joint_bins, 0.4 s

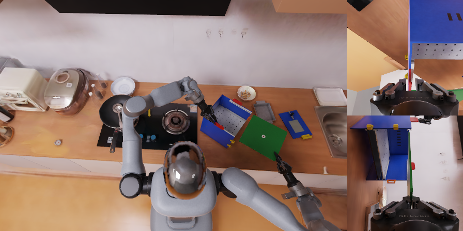R joints 3 -41 -97 95 -47 33 73, 194 -556 186, 96 29 0, 0 0 100, 4. L joints 143 83 -96 -65 105 1 -70, 392 -225 220, -49 -59 -64, 77 -64 0, 18. Camera -138 24 1257, 49 1 -87, -2 -100 -2

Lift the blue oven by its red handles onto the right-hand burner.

128 128 129 130 129 127 126 0 130 130 128 125 128 128 133 44
